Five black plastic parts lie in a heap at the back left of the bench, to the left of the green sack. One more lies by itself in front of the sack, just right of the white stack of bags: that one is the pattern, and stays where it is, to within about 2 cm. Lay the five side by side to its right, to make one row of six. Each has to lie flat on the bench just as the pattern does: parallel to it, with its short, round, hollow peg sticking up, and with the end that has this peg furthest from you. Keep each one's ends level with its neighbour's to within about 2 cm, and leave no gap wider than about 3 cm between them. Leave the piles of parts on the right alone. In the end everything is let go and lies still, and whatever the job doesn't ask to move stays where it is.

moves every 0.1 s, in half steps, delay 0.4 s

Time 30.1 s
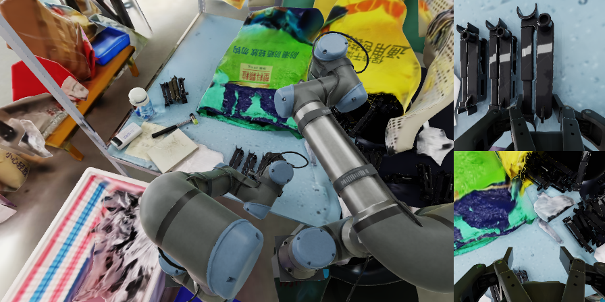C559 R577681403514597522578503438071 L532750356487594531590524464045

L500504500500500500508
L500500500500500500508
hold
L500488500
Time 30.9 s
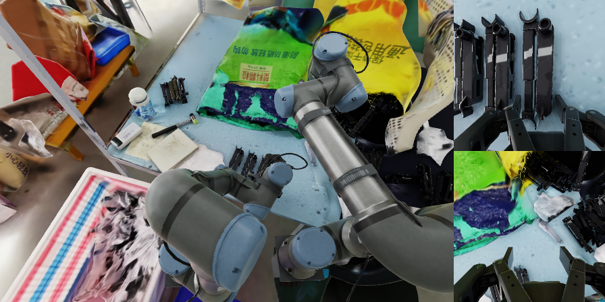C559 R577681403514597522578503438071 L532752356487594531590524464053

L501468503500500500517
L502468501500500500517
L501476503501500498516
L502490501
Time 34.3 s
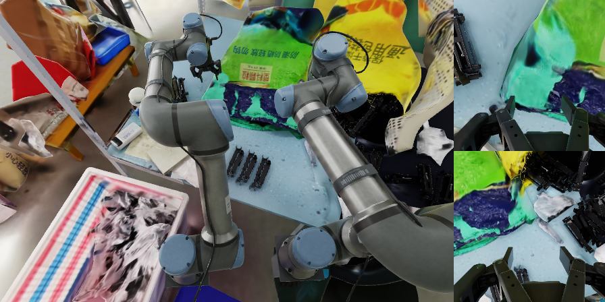C559 R577681403514597522578503438071 L476715473513599506599487506070

L476508515499496497500
L415528549499490491500
L335554585500482483500
L271578599499476478500
L247586584501472477500
L269582558503474480500
L337560531503482484500
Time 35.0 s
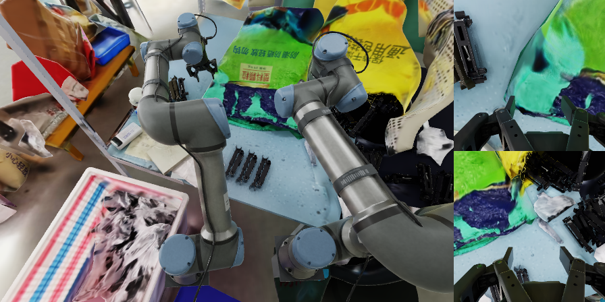C559 R577681403514597522578503438071 L468718479516599506598484509070

L424530512501492492500
L480508502
hold
hold
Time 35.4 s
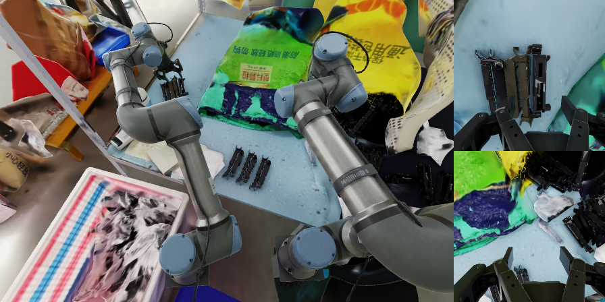C559 R577681403514597522578503438071 L426733493527596511593471525070

hold
L491504508502500507491
L482508515502500511491
L476512521503498516492
L478514522503498516500
L481514519504498514500
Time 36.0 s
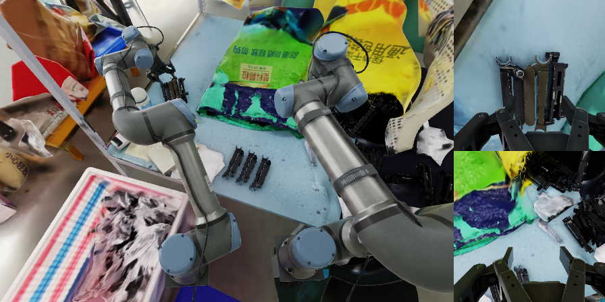C559 R577681403514597522578503438071 L420735493529595511591469527070

L480512521504498514491
L480512521504498514491
L478514522503498516491
L478514520503498516500
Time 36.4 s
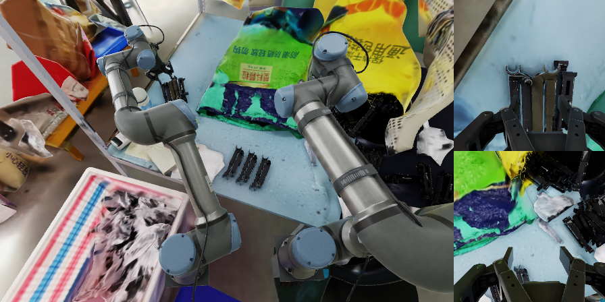C559 R577681403514597522578503438071 L416737497520597513594477527061

L481512519504498514500
L480512521504498514491
L480512521504498514491
L478514520502498513491
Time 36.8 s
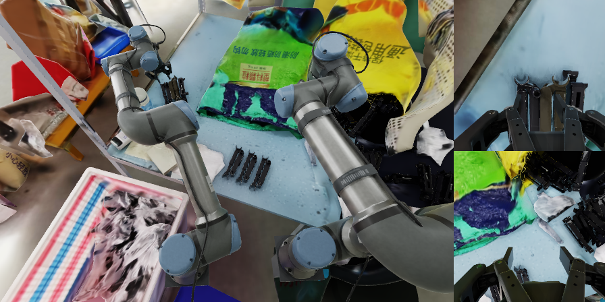C559 R577681403514597522578503438071 L411739500511598516595485528052

L481512517502498513500
L484510516502498511500
L487510513502498511500
L493512508502500507500
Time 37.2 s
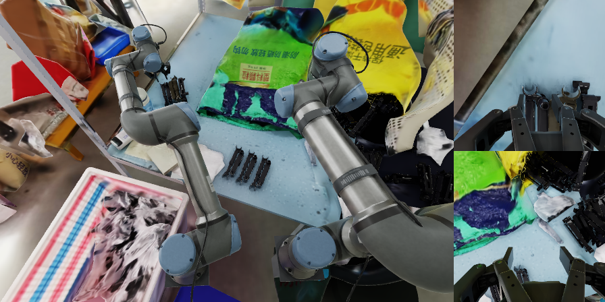C559 R577681403514597522578503438071 L408741503503598518595492529043

L499516504
L502518501
L502516501
L502516501
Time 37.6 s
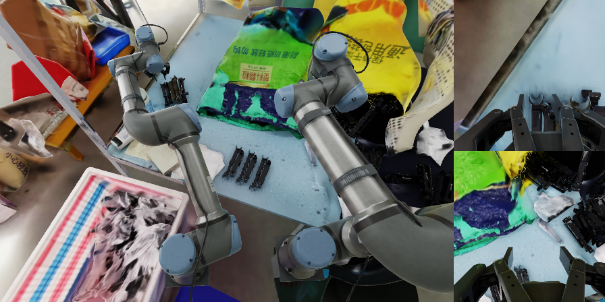C559 R577681403514597522578503438071 L405742506495598519595499530043

L502516501
L502514501
L502514501
L502512501
